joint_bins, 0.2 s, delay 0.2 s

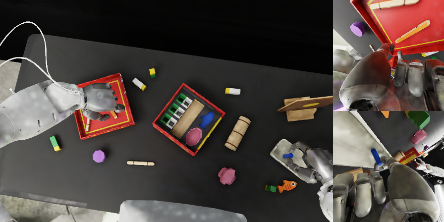R joints 92 -64 -57 84 -58 -42 22, 370 -346 56, 12 48 -87, -97 24 0, 13, tips -45 -84 192, -43 -104 193, -26 -77 96, -8 -80 90, 10 -87 79. L joints 110 -49 -62 81 -101 -27 29, 397 255 75, -9 -10 -99, 70 -71 0, 20, tips -45 81 192, -44 109 192, -25 79 99, -6 81 93, 14 87 84. Camera 257 46 1030, 19 3 -98, 18 -98 0

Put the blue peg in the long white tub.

127 128 129 128 129 127 130 71 128 129 128 128 127 128 128 128 128 128 128 128 128 128 128 128 128 128 128 128 128 128 58 128 128 128 128 128 128 128 128 128 128 128 128 128 128 128
